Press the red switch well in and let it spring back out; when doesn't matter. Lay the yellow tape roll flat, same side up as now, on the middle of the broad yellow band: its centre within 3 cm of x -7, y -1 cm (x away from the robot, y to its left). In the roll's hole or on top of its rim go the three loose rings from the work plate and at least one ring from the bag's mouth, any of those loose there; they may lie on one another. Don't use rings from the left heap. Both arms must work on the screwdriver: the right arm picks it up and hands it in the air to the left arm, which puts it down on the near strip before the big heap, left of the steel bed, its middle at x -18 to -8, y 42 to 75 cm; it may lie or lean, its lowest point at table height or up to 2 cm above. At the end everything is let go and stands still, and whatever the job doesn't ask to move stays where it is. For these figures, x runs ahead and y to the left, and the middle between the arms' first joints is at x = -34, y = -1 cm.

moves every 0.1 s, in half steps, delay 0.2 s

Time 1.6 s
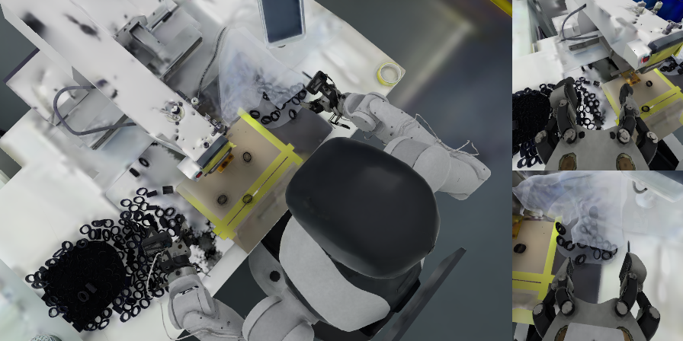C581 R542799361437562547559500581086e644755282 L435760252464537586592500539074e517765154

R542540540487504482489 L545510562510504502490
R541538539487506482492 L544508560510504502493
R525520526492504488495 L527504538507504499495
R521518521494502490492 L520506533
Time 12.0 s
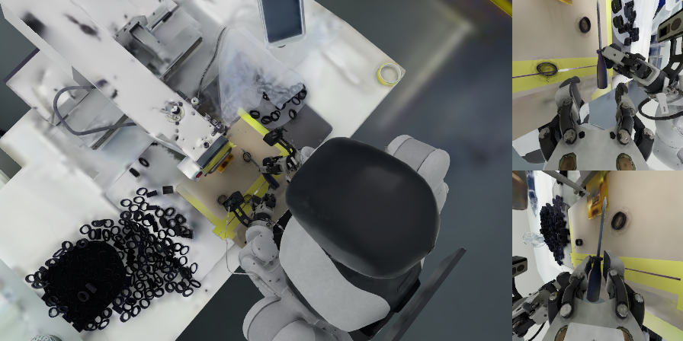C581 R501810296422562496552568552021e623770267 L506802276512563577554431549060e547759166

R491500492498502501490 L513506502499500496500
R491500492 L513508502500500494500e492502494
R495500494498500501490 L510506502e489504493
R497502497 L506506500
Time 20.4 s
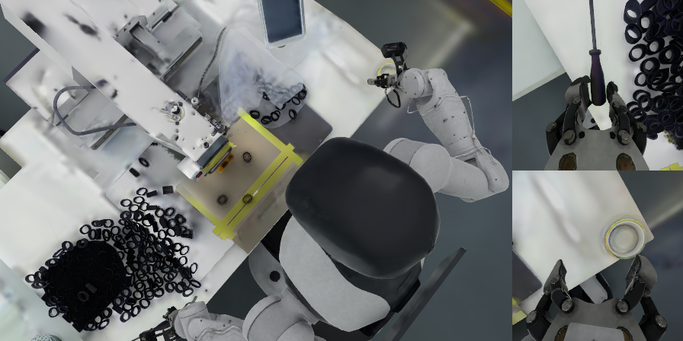C581 R611812379482588545597509522112e650746277 L424818167449584480464500593028e532763158

R526510528503504495500 L497522490
R528510529503506495500 L498524491
R520508520502504496500 L499518493e500506516
R516506518502502496506 L500510494500498500527
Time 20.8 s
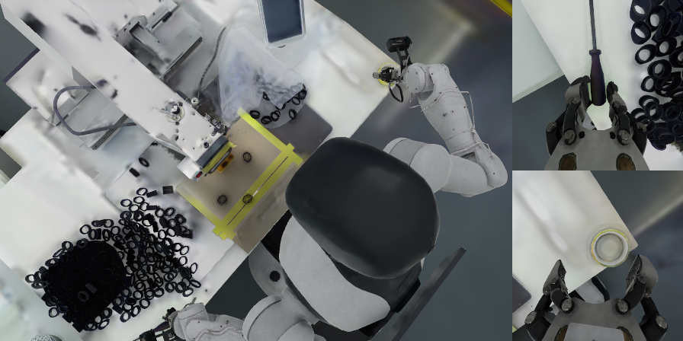C581 R618814386488587548598504518114e650747281 L423823165449584480464500593028e531764159

R515506514502502496506 L500504494500498500527
R512504511 L500502494500498500524
R511504509 L500504494500498500507
R509504511502502499500 L500504494
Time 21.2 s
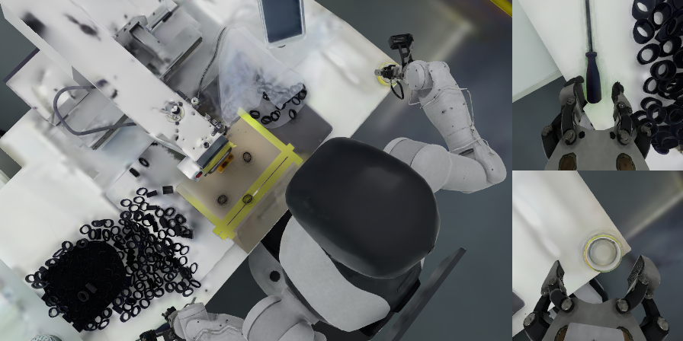C581 R621815389491587549599501517120e649747283 L422825165449584480463500593050e532765161

R508502509 L502504496
R508502509
R509502508500502497500
R505502506
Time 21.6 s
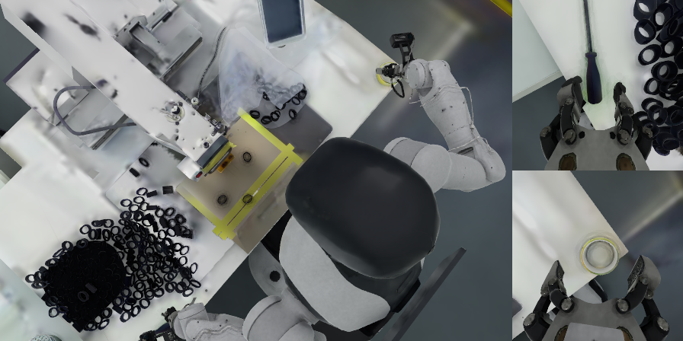C581 R623816391492587549599500516120e649748284 L422825165449584480463500593054e532765161

hold
hold
hold
hold
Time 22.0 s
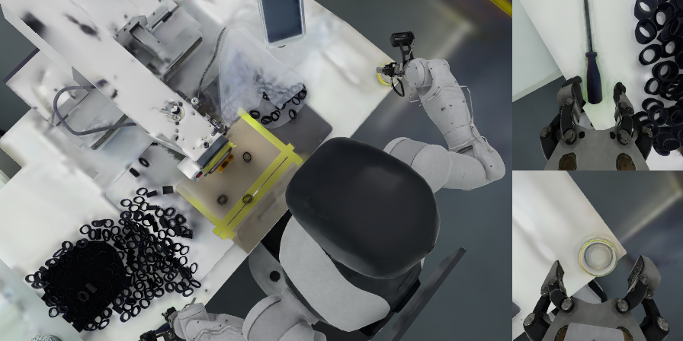C581 R623816392493587550599499515120e649748285 L422825165449584480463500593054e532765161

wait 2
R502518499 L500476500
R499534496 L500454500
R499540493 L503438513498508501500
R498536494 L512440526498516501500
R500530497 L525460544500526503500
R500528497 L535480559500532503500
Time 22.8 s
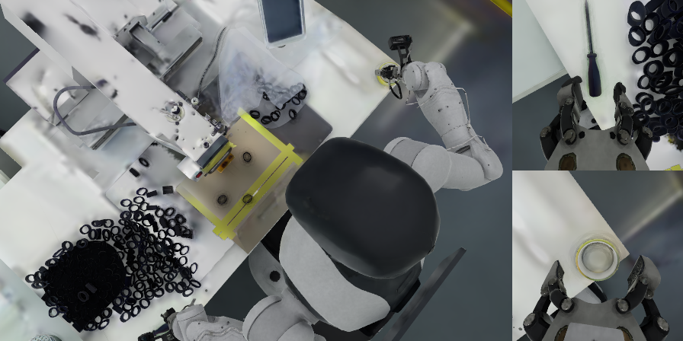C581 R624822391493586550599499515120e648749285 L424817166449584481465500594054e532763158

R500518497500500500460 L543494566498534501500
R497508497500500500460 L542494567498536501500
R499502498500500500462 L542494567500534500500
R500502500500500500479 L543494566500534500500
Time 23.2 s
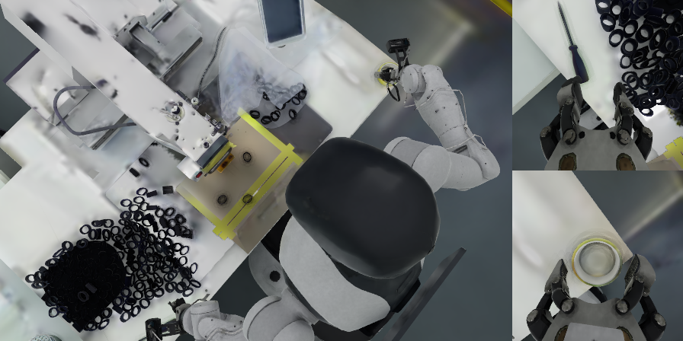C581 R624826391494586550599499515101e647750286 L429813177444583492486501599054e539759155

R499502498500500500479 L543494569500536503500
R499502498498500501479 L545496567498538501500
R499480498 L545498567498538501500
R499458498 L540496565498538501500
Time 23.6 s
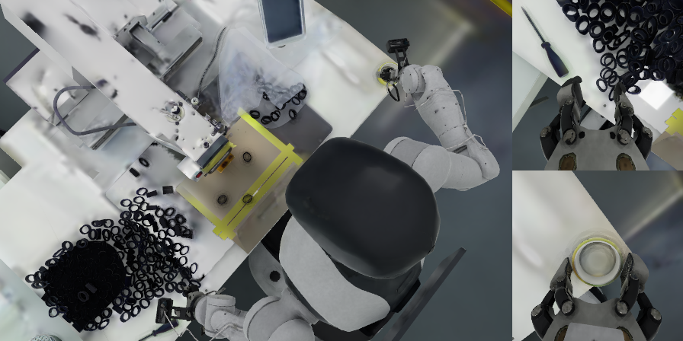C581 R624826391494586550599499515093e647750286 L437812190443582505510501599054e544753151

R490440495502496499490 L543498566500538500500
R478438487502494499490 L542498567500538500500
R461460473501488502490 L543500566498536501500
R450482464501482502490 L543500569500536503500
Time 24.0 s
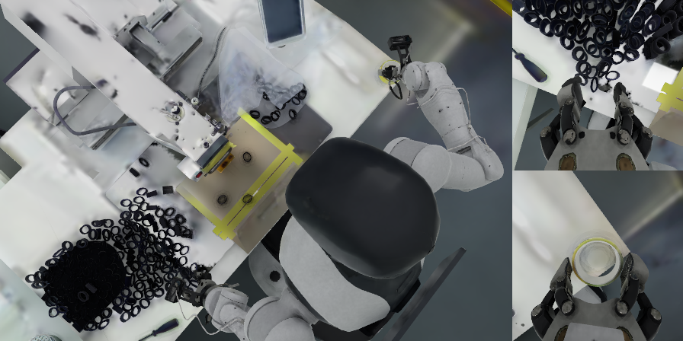C581 R622818390493587549599499516092e649748284 L445811203445581519536502593054e544748146

R445496455500480500490 L546502569501536502500
R442498454500480500490 L545502567500536500500
R442498454500482500490 L543502566498536501500
R444498456500482500490 L542500567500534503500
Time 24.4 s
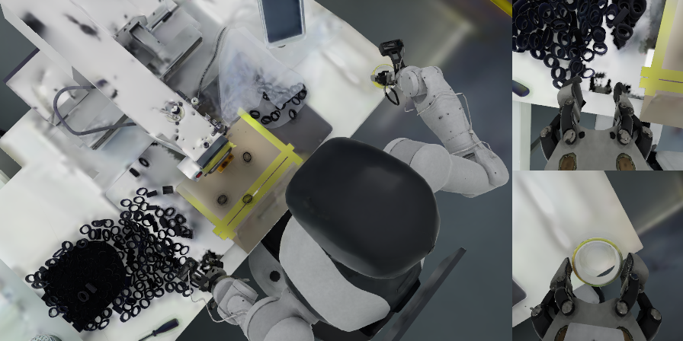C581 R612815383487587548596499527092e650746280 L453812216450581531557504582054e541746142

R442496457500482500490 L543502569501534502500
R442496457500480500490 L543504569500534500500
R442498454500480500490 L543504566498532501500
R442498454500480500490 L542504567500532500500
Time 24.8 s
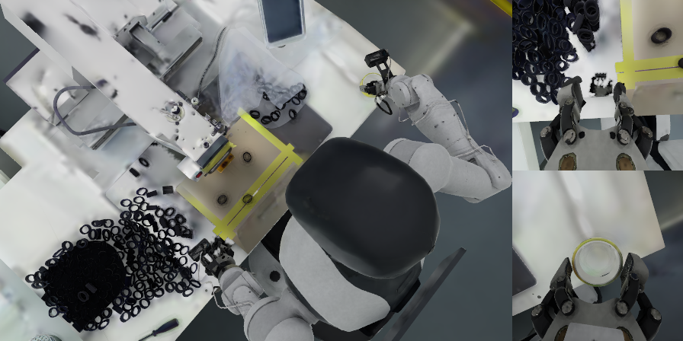C581 R601814374481587546592499539092e651745277 L461812228457580542575505566054e536748140

R442498454500482500490 L545506567500532500500
R442498454500482500490 L542506564498532501500
R442498454500482500490 L545506564498532501500
R442496457500480500490 L540504565500532503500
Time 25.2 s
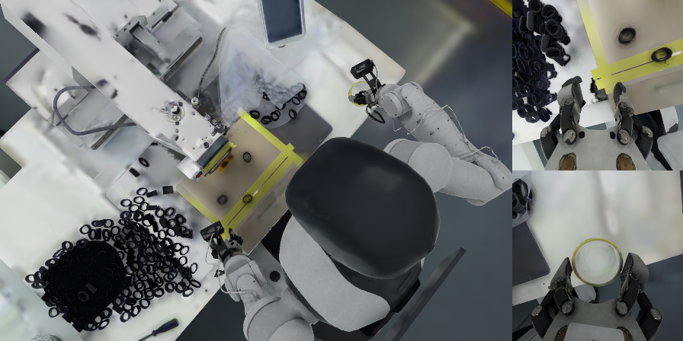C581 R590814366475587544586499551092e652744276 L469813241467580549587506549054e528753142

R441496456500480500490 L543504566501534502500
R441496456500480500490 L542506564498536501500
R442498454500480500490 L541506563498534501500
R445496458500482500490 L538504562500532503500
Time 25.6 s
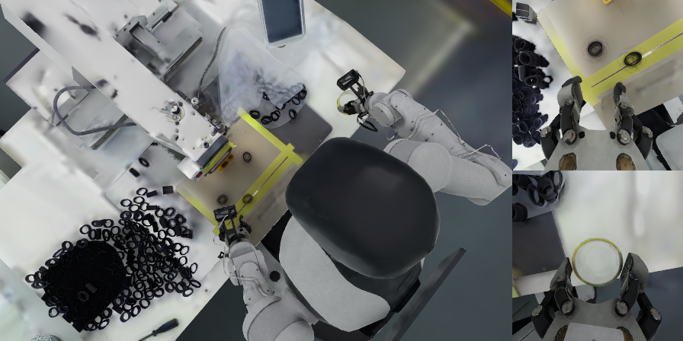C581 R578813357470587540579499562092e652743277 L477814254478580555596508528054e521759146

R464498473498490501490 L525502539501522502500
R468496478498490501490 L523502533500518500500
R469498479500490500490 L523504533498518501500
R468496478501490502490 L524502534498518501500
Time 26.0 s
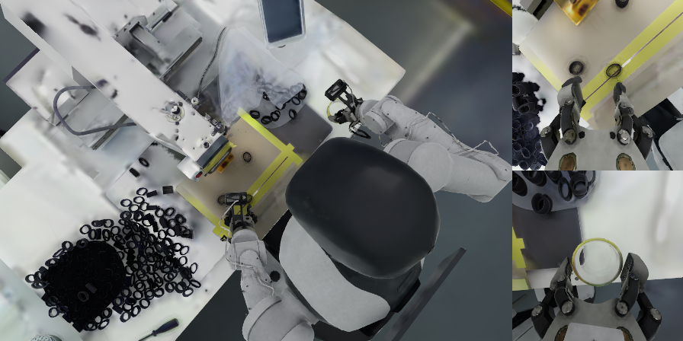C581 R570813350466587536572499569092e652743279 L483815264487580558599509509054e515764151

R474496482501492502490 L521502527500516500500
R479496484500492500490 L517502523500512500500
R482498489500494500490 L513502518500510500500
R485498492 L513500515500508500500
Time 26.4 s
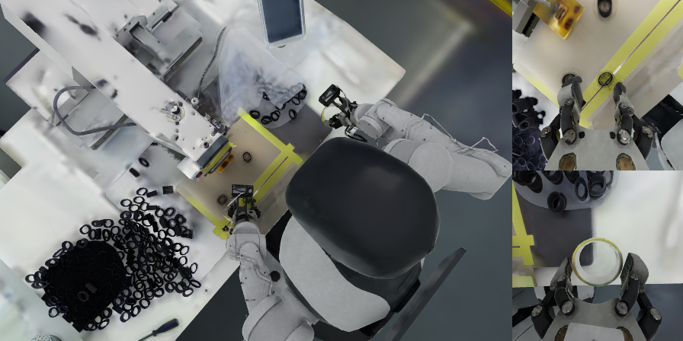C581 R564813346464587534568499573092e652743281 L487816270493580559600509498054e512767156

R488498492500496500490 L510502512500506500500
R488496492 L511502509500506500500
R489496493503496500490 L509502508498506501500
R490498495 L511500509500506500500
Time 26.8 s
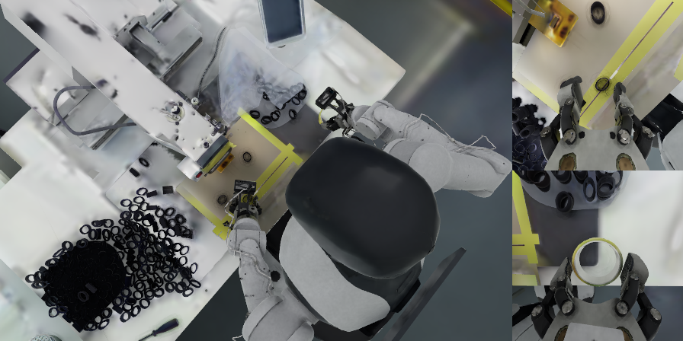C581 R562813344463587533566499575092e652744282 L489816272496580559599510494054e510768158

R489498493500496500490 L511500509500506500500
R492498497 L508502506
R494498500 L505502503
L504502502
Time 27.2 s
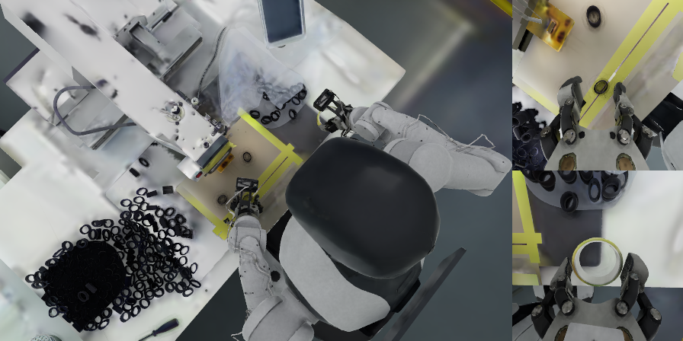C581 R560813343463587533565499576092e651744283 L490816274497580560599510490054e509768159

L503500500
L504500499
L504500499
L504500499
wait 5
R483500483500494500490 L502516499500502500500
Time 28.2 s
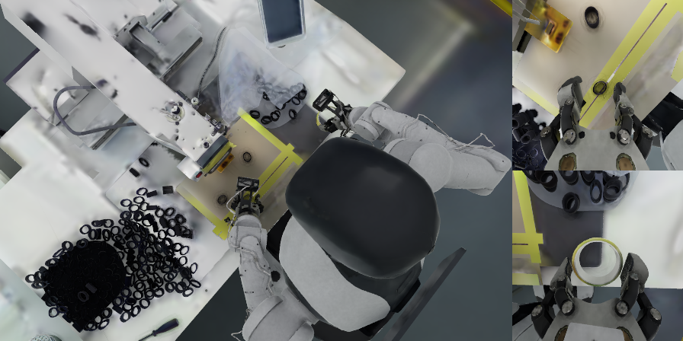C581 R560813343462587533564499577092e651744284 L490816274498580559599510490054e509769160

R466500466500488500490 L504532499
R452502454500482500490 L503538495
R449502449500482500490 L502534496
R447502448500482500490 L500528497
R446502446498480501490 L500528497
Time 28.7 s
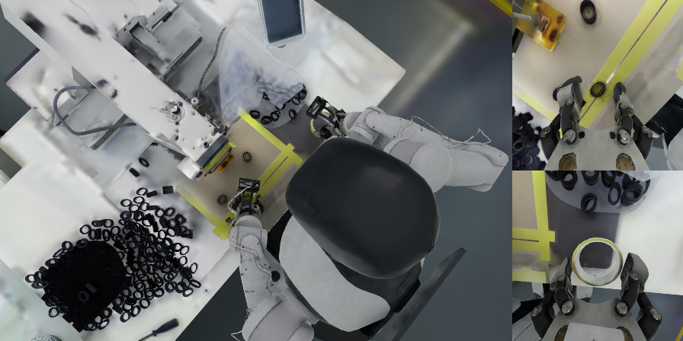C581 R554813337460587530558499581092e651745286 L491820274499580560599510489054e509768159

R444502448498480501490 L499518498499502498460
R444500448500480500490 L499510498499500498460
R444500448501480502490 L496502501500500500467
R444500448501480502490 L496504498498500501481
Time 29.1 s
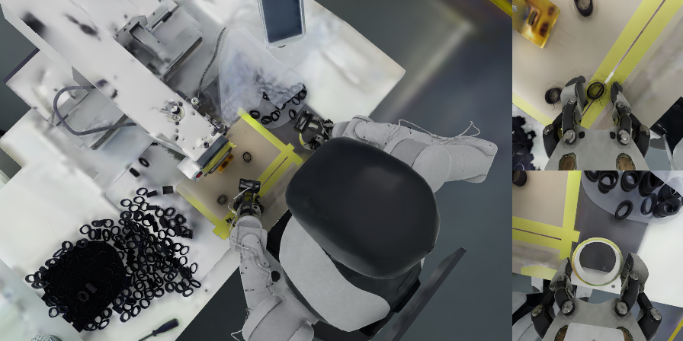C581 R544814327457587524547499588092e647749292 L492825274500580559599509488043e509768159

R446502449500482500490 L497484500500500500481
R444502450500482500490 L497464500500498500481
R444502450498482501490 L487450490
R444502448498480501490 L479448481501494502490
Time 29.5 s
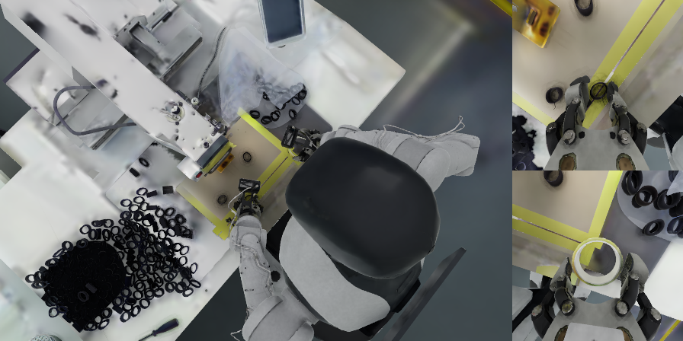C581 R532814315454587518533498594092e640756297 L491823274500581559599509488029e509768159

R446502449500480500490 L464466467501490502490
R444502448500482500490 L460478460500488500490
R443502449500482503490 L455490451498488501490
R443502449500480503490 L455488454500488500490
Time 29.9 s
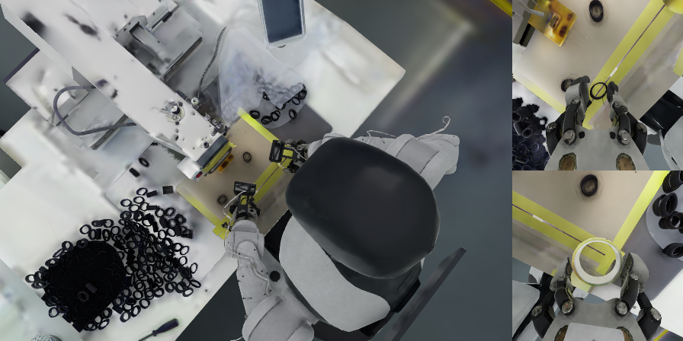C581 R522815305452587511520499598092e631764299 L487815269497581559599509492029e509766156

R446502449500482500490 L455490451500488500490
R444502448500482500490 L454488453501486502490
R444502448500480500490 L461490457500488500490
R446502449500482500490 L465490462498490501490
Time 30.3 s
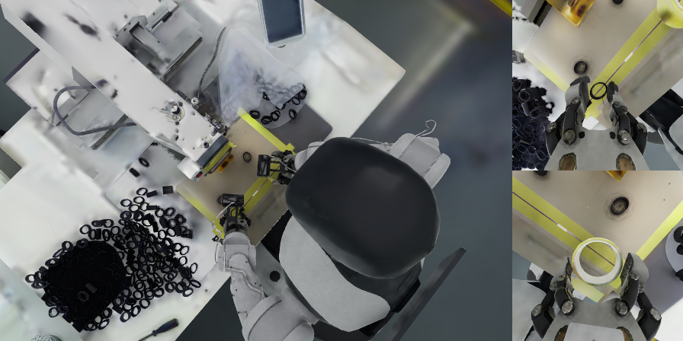C581 R511815294450587504506499600092e620771298 L479813260492581559600509500029e509762149

R447506453500482500490 L479494479
R455510460500484500490e451512510 L492498494
R468510472500488500490e465506514 L497498500
R479516481500494500490
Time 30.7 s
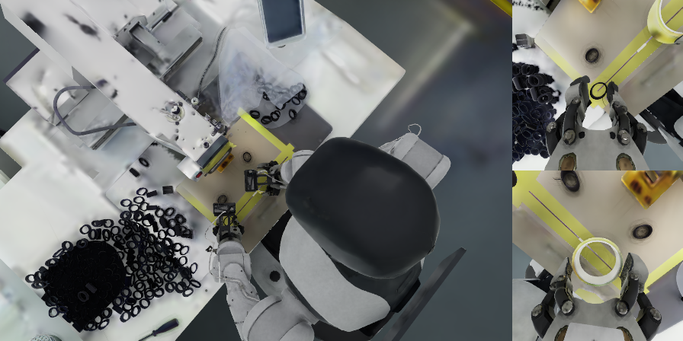C581 R502816285450587498494499600092e610775297 L474812254489581558599510506029e510759144

R484522485
R490524488
R493514492
R496512495
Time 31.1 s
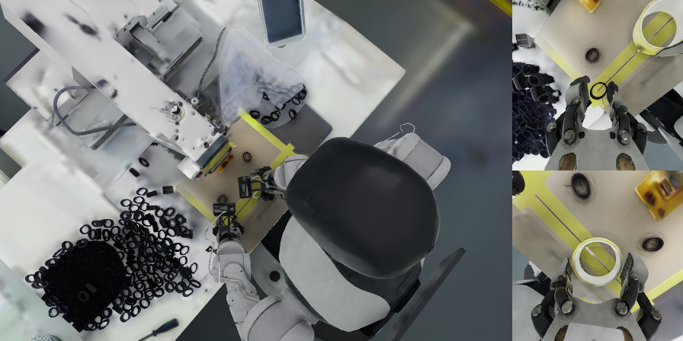C581 R496820281450587495489499599092e605776298 L473812254489581558599510506029e510759144

R497512497
R497514497e498498510
R499514498e499498511
R500512500
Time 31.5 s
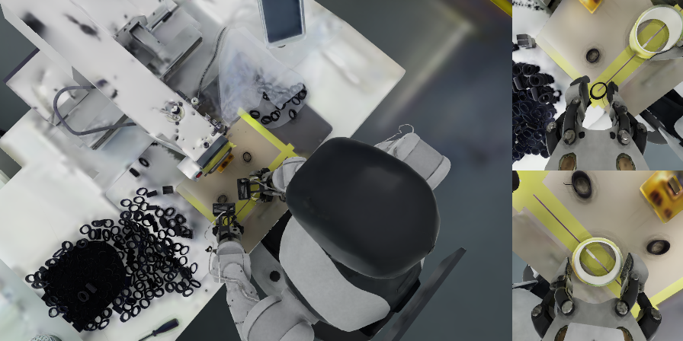C581 R496822280450587495489499599092e604777297 L473811254489581558599510506029e510759144

R499512498
R500512497
R499508498500498500519
R500504500500498500519
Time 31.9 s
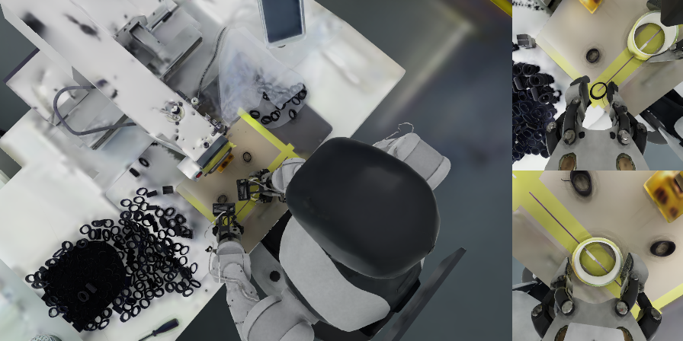C581 R495824279450587495489499599092e604776298 L473811254489581558599510506029e510759144

R502502499500500500516
hold
hold
hold
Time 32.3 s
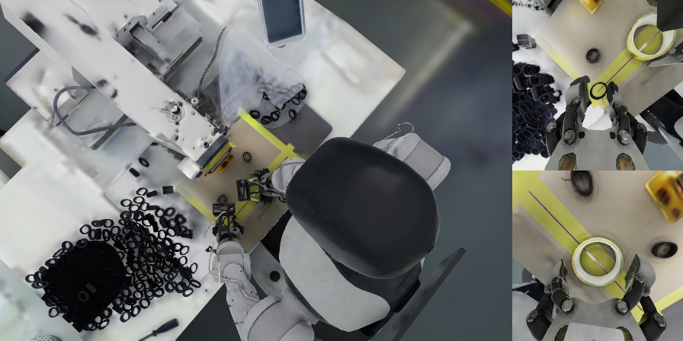C581 R495825279450587495488499599110e604776299 L473811254489581558599510506029e510759144

hold
R500478500
R500458500
R503446519501508502500
R510448533501514502500
R520468551501520502491
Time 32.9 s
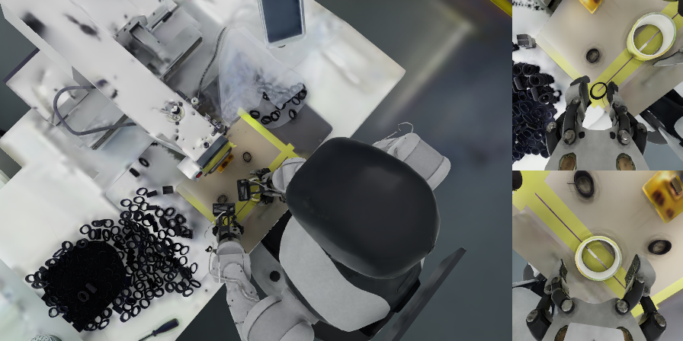C581 R496820279451587495489499599110e604776299 L473811254489581558599510506029e510759144

R525488560501526502491
R532500565503528500488
R531498563503526500493e533486517
R531498563503526500490e528484518
